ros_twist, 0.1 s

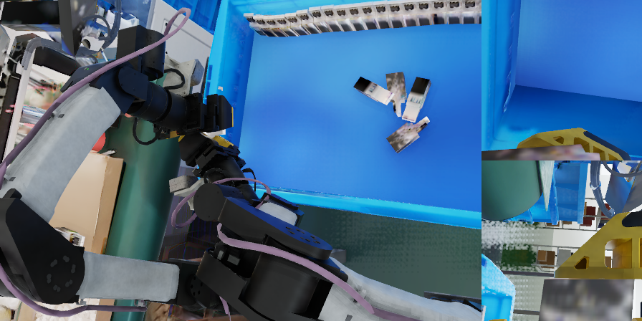R 276 253 227, 76 64 -8, 3 8 100, 49. L 292 241 231, -4 -2 -100, 10 -99 2, 81. Camera 147 -192 882, 11 48 -87, 6 -88 -47

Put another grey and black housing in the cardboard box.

right_twist: {linear: {x: -0.081, y: -0.084, z: -0.026}, angular: {x: 0.13, y: 0.26, z: 0.00}}
right_gripper: {position: 0.050}
left_twist: {linear: {x: 0.048, y: 0.033, z: 0.003}, angular: {x: 0.03, y: -0.03, z: -0.02}}
left_gripper: {position: 0.066}
